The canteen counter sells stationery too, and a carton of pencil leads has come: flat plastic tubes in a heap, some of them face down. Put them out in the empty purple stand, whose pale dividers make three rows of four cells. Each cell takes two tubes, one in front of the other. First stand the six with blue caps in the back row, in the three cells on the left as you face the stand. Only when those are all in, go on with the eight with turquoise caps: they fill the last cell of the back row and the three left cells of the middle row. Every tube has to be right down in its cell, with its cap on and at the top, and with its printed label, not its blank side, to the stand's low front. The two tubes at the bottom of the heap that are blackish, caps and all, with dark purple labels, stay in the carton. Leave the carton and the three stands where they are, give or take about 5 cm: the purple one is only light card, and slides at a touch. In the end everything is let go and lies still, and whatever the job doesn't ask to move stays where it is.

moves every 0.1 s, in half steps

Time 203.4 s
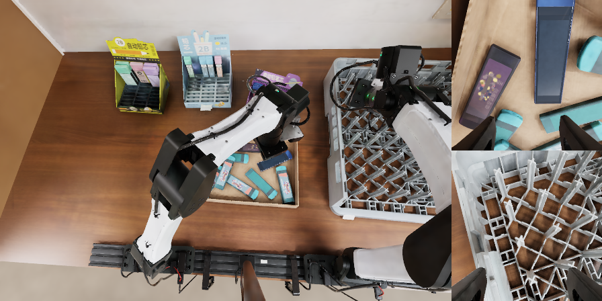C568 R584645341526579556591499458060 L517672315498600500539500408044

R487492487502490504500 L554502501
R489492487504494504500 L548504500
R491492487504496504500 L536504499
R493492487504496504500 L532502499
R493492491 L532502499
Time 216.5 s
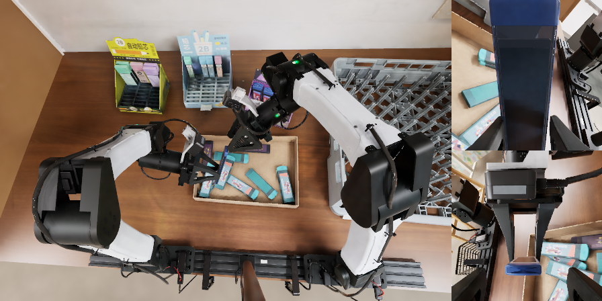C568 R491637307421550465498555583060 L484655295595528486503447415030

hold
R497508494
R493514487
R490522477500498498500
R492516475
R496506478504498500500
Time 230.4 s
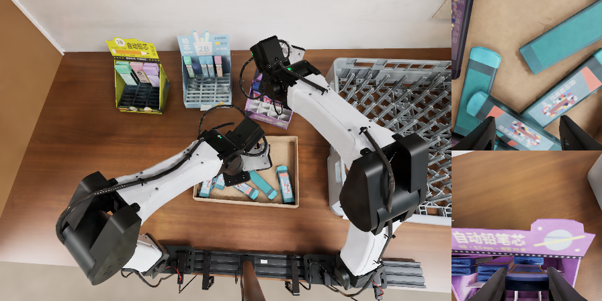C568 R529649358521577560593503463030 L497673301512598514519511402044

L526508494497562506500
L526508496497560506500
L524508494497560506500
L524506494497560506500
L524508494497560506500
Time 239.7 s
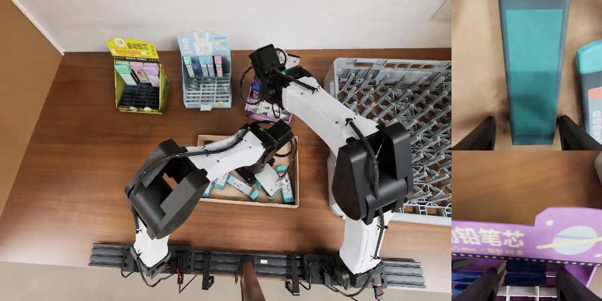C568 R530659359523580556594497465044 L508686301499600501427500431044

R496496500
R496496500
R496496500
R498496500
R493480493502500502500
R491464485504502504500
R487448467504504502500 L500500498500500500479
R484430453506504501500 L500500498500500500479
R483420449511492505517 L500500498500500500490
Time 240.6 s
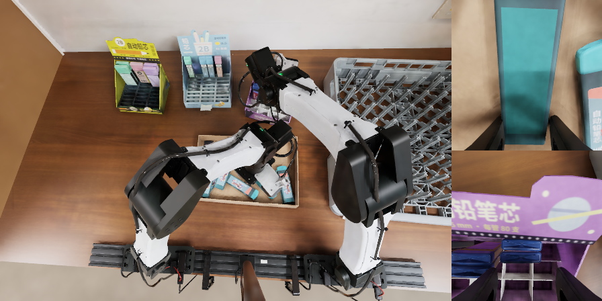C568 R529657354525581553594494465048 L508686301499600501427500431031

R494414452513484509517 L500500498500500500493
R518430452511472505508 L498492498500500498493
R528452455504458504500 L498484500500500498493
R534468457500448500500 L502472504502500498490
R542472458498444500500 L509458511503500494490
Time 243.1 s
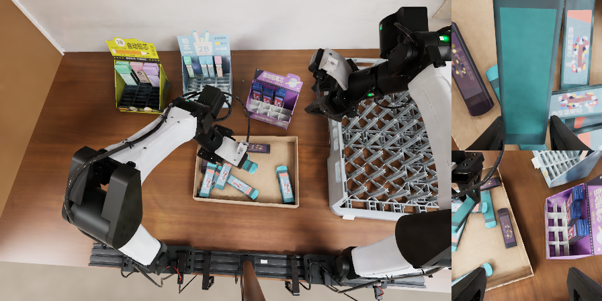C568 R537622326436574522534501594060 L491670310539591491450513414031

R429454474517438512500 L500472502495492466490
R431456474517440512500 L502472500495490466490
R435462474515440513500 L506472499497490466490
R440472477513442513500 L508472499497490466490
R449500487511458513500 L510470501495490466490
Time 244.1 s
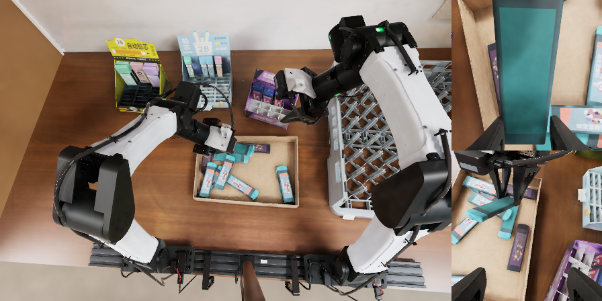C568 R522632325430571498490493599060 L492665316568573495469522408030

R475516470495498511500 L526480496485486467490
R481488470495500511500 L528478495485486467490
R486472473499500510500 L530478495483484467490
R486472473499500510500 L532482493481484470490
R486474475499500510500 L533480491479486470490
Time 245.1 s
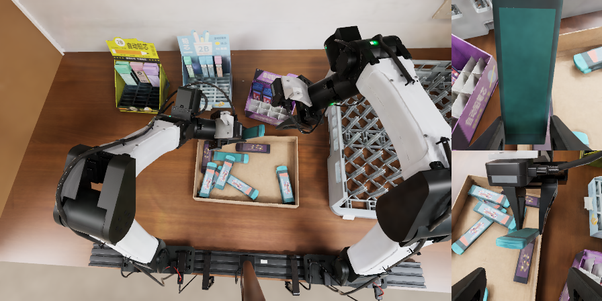C568 R519632321427568498491493599060 L503659323588546507495525403030

L534488479472492474490
L532490481474492476490
R502504500 L530498479472494476490
L528502479470494479490
L520508476471498487490
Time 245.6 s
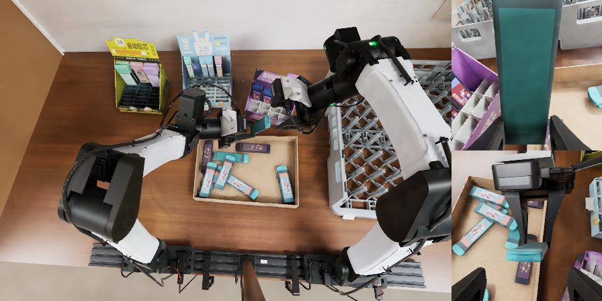C568 R519632321426568497491494599060 L509656325594533511504521402030

L518508474473498488490
L518502480481498488490
L518504480481498488490
L516508480479498488490
L516508482481498488490
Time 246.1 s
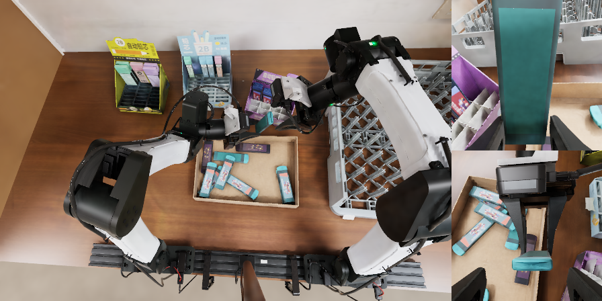C568 R519632321426568497491494599060 L512655326596526513509517402030

L516508482481498488490
L512510481481500492490
L506514479482500498490
L504512480486502499490
L502508482492502499490
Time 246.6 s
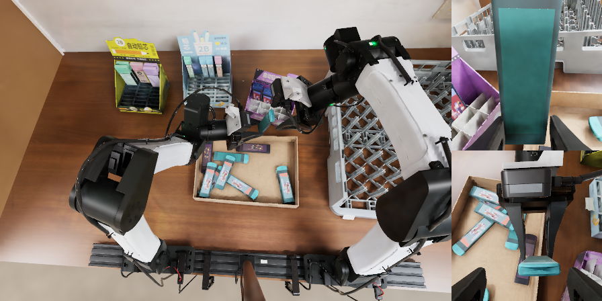C568 R519632321426568497491494599060 L514655326597522514511512401030

L502508482492502499490
L502510482494502499490
L503506486
L503502492
L502500496
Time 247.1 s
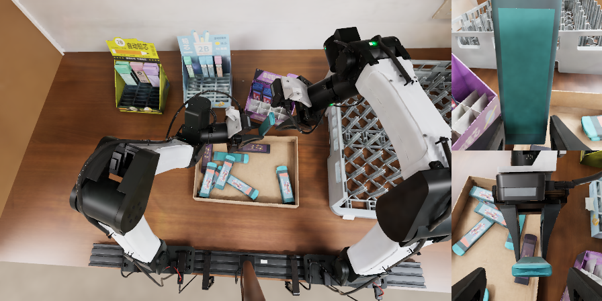C568 R519632321426568497491494599060 L514656324597522513511509401030

hold
hold
hold
R494504501504498498500
R488510503508496497500
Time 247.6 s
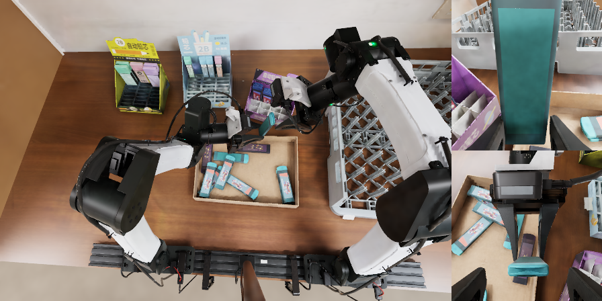C568 R519633322426568498491492599060 L514656324597522512511509401030

R488508499506496497500
R489508495
R492508497
R492510499500500500500
R492512497
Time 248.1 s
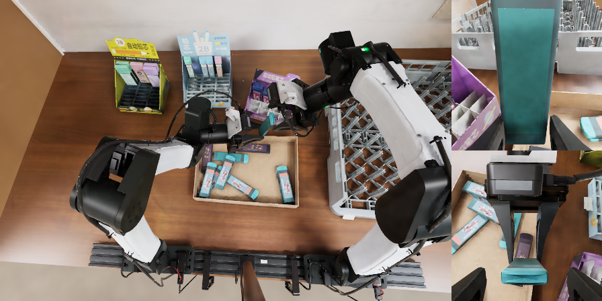C568 R518636322427568499489490599060 L514656324597522512510509401030

R492508497
R494502497
R496494498
R496494498
R496494498
R496494498
R496494498
R496494498
R496494498
R496494500
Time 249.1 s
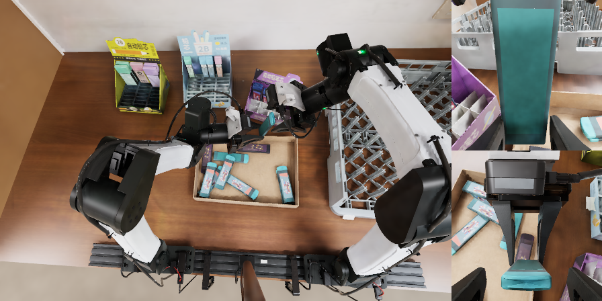C568 R517637322427568498489491599060 L514656324597522512510509401030

R498494502
R498494504
R500494504
R500494504
R500496502
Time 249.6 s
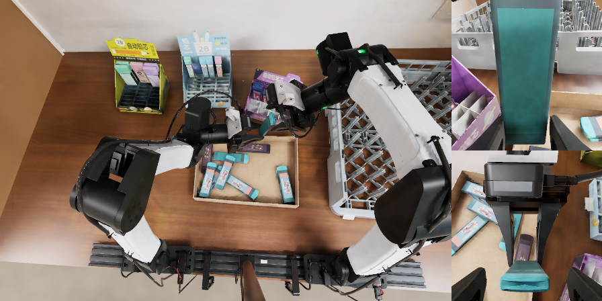C568 R517637322427568499489491599060 L514656324597522512510509401030

hold
hold
hold
R500500500502498500461
R500500500502498500461
R500500500500500500482
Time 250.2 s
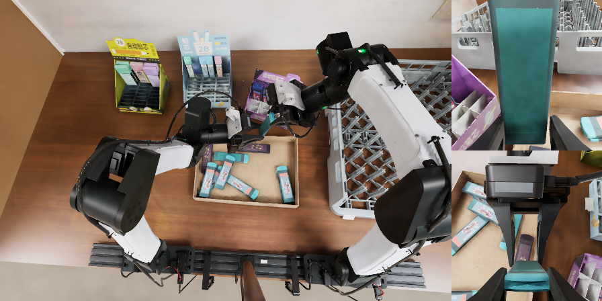C568 R517636322427568498489491599030 L514656324597522512511509401030

R500500502502500500492
R500500502500500500492
R500500500500500500492
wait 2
L500500500498500500525
L500500500498500500525
L500500500500500500515
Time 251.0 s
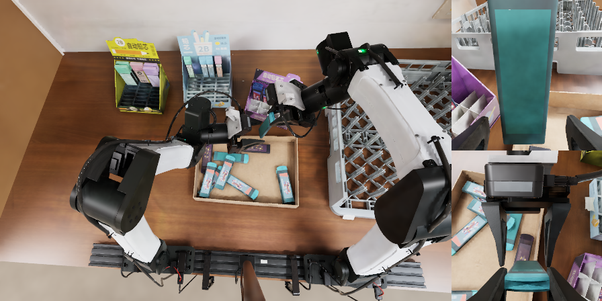C568 R517636322427568498489491599030 L514656324597522512510509401053

hold
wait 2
R510490501 L492494499502500500500
R520478502502500500490 L482488496504502500500
R527476510502504502490 L469488491
R532480517500510502490 L461486488
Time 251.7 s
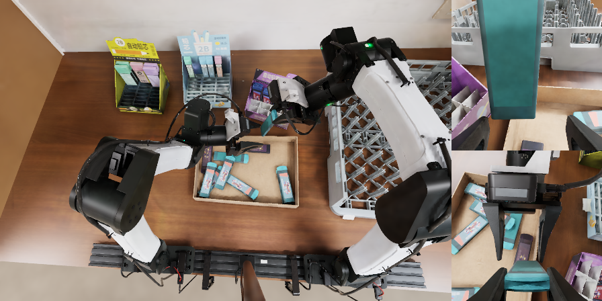C568 R519633322427569499490490599030 L512658322597523510509506401054

R525494512496526502490 L459480494506494501490
R516504505492538503490 L462480497505488506490
R511508493486548503490 L472480497499482510495
R511512491480554502490 L476484500493476513500
R512516495476556502490 L476488504493472517500
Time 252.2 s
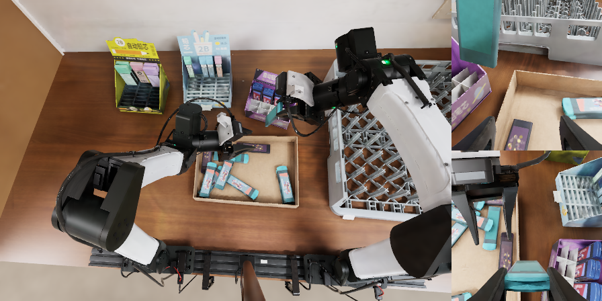C568 R521629325428566520513485598030 L507658318594530515515501401045

R514522497474558504490 L474492504492470519500
R510524497474558504490 L474496504492468519500
R512526499474560504490 L476496502492468519500
R512526501474560504490 L478498500490468519500
R514530501476562504490 L476500500490468519500
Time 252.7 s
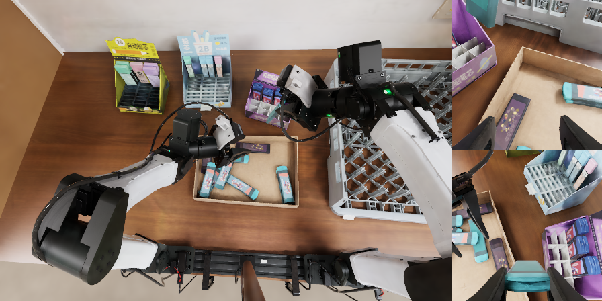C568 R522628327435565540546490588030 L503660316587543525531494405045

R516532503476562502490 L476500500490468519500
R518532502478562502490 L474500498490466519500
R521532508480564502490 L474500498490466519500
R523532508482564502490 L474500498490466521500
R523532508482564502490 L472500501488466521500
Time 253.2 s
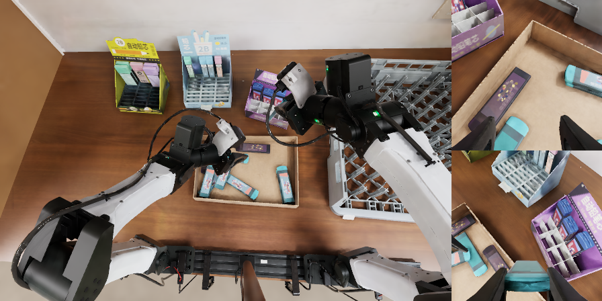C568 R522628327450567555573497569030 L499663312575558532546489412045

R525532510484566501490 L472500501490466519500
R525530512486566501490 L474494504492464519500
R529530511488566501490 L474492504494464519500
R529528511488568501490 L474490506494464519500
R531526513490568501490 L473486509493464517500
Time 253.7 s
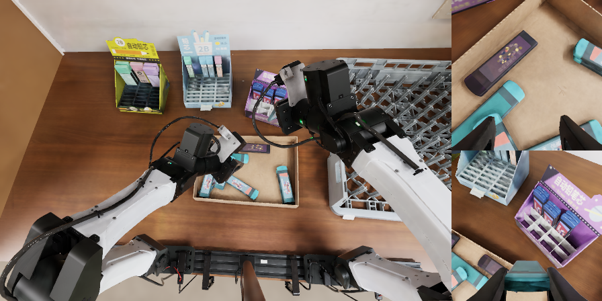C568 R523629328470570565592502540030 L495668307559573534562486422045

R529524513490568501490 L475482512495464516500
R530522517492568501490 L479474516497464516500
R526518524494568501490 L482470518499464516500
R526516526494568499490 L480470518499464514500
R526516524496568498490 L480472518499464514500
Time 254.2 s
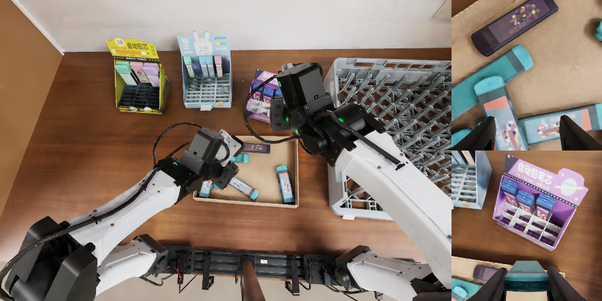C568 R525631329494574567600504505030 L491671303542585533575488435045

R524514524498566498490 L479472516499464514500
R522514524498566500490 L481474516499464516500
R522512524500566500490 L481476514499464516500
R521514528502556500490 L481480514497464516500
R521516532504544498490 L481486512497464516500
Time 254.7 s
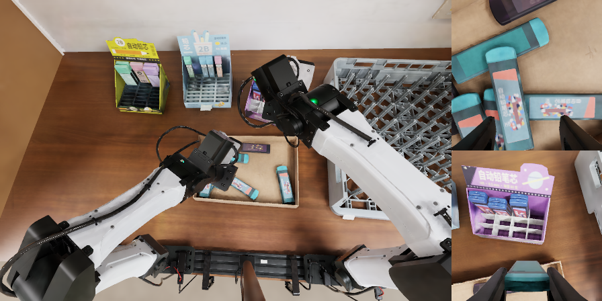C568 R527631331515576563596504472030 L487671300525592530586493449045

R521518532504528496490 L485484515499468514500
R521522528503518494490 L490482519503474510500
R521524528501512494490 L492480521507480507500
R519524528501510492490 L492480519507482505500
R521530530497510492490 L493482517505484508500
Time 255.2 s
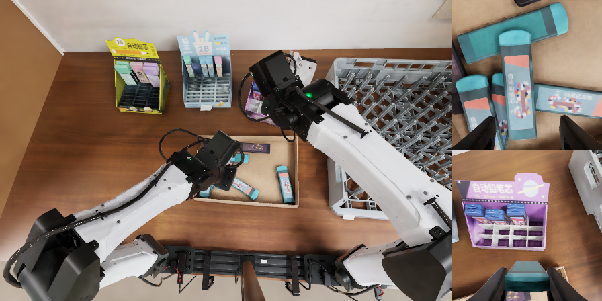C568 R528632334518576563594506466030 L485672299515595528591497459045

R521530528497508492490 L495482516505484506500
R518524524499506492490 L498480518506488503500
R514520519499506492490 L498478520508490501500
R511522515497504492490 L500478520508492501500
R511522513497504492490 L500478520508494501500
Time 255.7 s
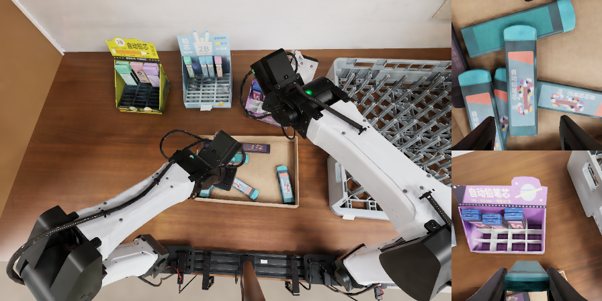C568 R529632335519575563593506464030 L484672299513595528593498463045

R511522513497504492490 L500480520508494501500
R511522513497504492490 L499484516508496501500
R511518513497504492490 L499490510
R509510507499502494490 L499494506
R507500505 L500496502
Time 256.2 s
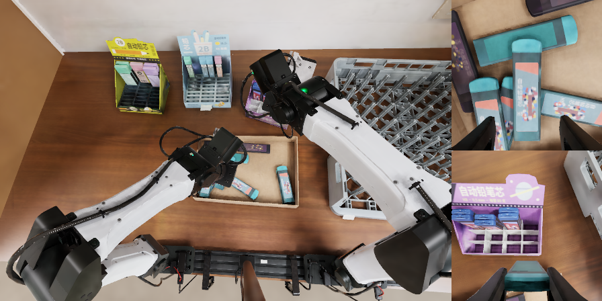C568 R530635337522576561593503463030 L484670301511594531594501465045

R504496502
hold
hold
hold
hold
L489498495500498500500
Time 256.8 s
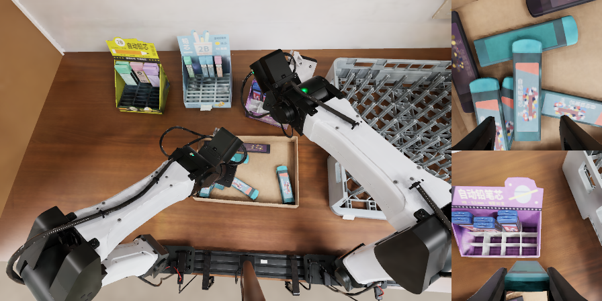C568 R530635337523575562593503463030 L484670301511594531594501465044

L479500490500494500500
L464500483500488498500
L454504476500486500500
L449512472496484502500
L460514482496488502500
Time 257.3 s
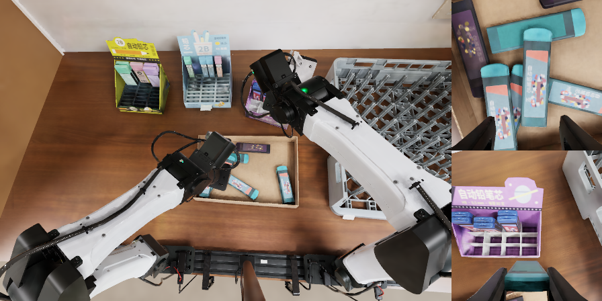C568 R530635337523575562593503463030 L480668299511594533595500469044

L463514485496488502500
L464516483496490502500
L464514481496490502500
L466514483496490504500
L466514485496490504500
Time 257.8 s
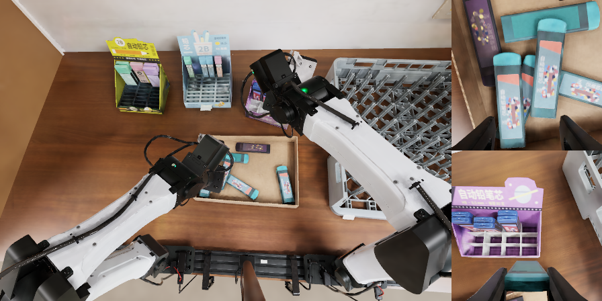C568 R530635337523575562593503463030 L477668297510594533596499473044

L466516485496490502500
L466516485498492502500
L473516486496494502500
L479516488496496504500
L483516490496496504500
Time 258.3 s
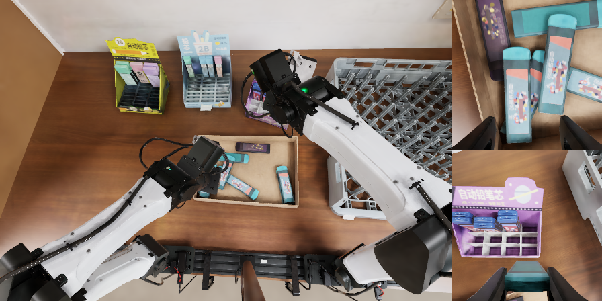C568 R530635337523575562593503463030 L474668296509594534597499476044

L483516490496496504500
L483516490496496504500
L485516489
L487512493
L492506497
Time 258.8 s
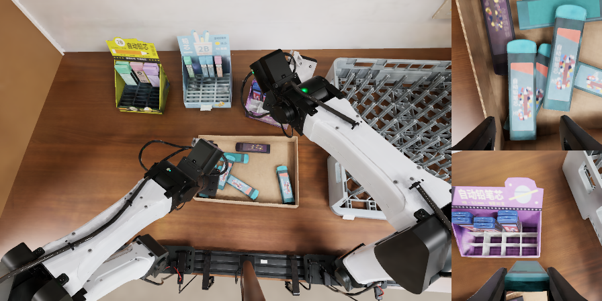C568 R530635337523575562593503463030 L473669295507594533597501477044

L494504499
hold
hold
hold
hold
R505508510 L503508508500502498493
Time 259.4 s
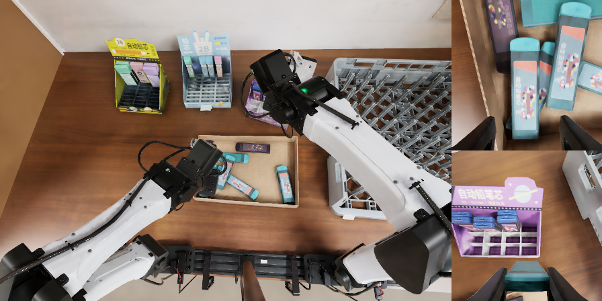C568 R530635337522575562593503463030 L472670295507594533598501478043

R510516521 L503516514502502498493
R517530537 L508530525
R520546546494500497490 L509546529500506498500
R518560549489498495490 L509550527500506498500
R512570547488496495490 L508544519498508498500
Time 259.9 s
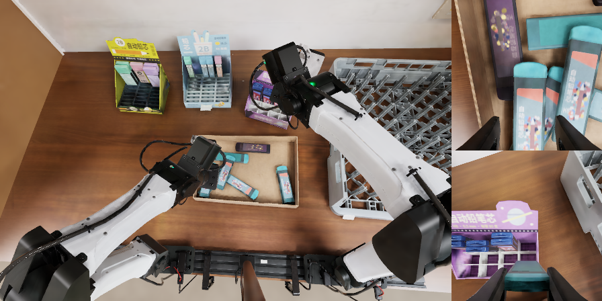C568 R536638345523574564592505460030 L472675301508593537598499481038

R506562544490494497490 L509536515498510498500
R503548532492494497490 L509528509496508498500
R500544526492496497490 L508520501496508498500
R498544524492496497490 L508512499496508498500
R500544524494496499490 L510508499498508498500
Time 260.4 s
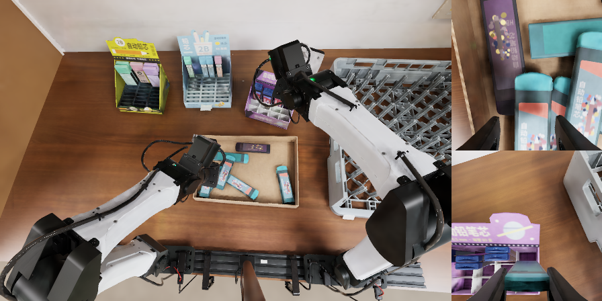C568 R538642350523574563592505461030 L472679303508592537598499480038

R500540522494498499490 L510508499498508498500
R500542518492498497490 L510508499498506498500
R499546516490498497490 L510508497496506498500
R500546520492496497490 L508508497496506500500
R500538518494498499490 L506504499
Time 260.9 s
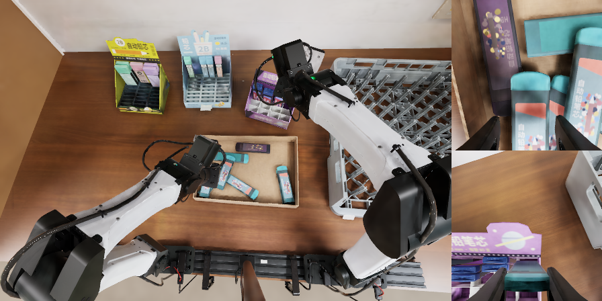C568 R539644353522573564592506461030 L473680303509593536598499478038

R497534512492498497490 L504500502
R495534507492498497490 L504496504
R495534507492498497490 L504496504
R495532507492498497490 L502496504
R495532507492498497490 L502496504
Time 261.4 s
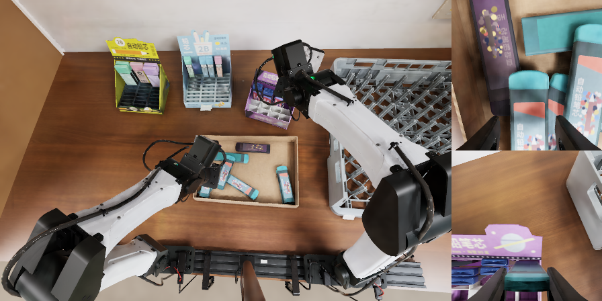C568 R539646354522574563592505462030 L473680302509593535597499477038

R497526506494498499490 L502496504
R496510504 L502496504
R498496504 L502496504
R498494504 L502496504
R498494504 L502496504
R498494504 L502496504
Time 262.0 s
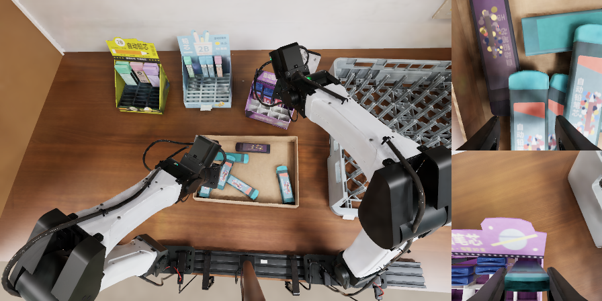C568 R538649354522576562593504462030 L473680303509593535597499477038

R500494502 L502496504
R500498502
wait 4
R500506500498498496490
R500512500495496494490
R500514500495496494490
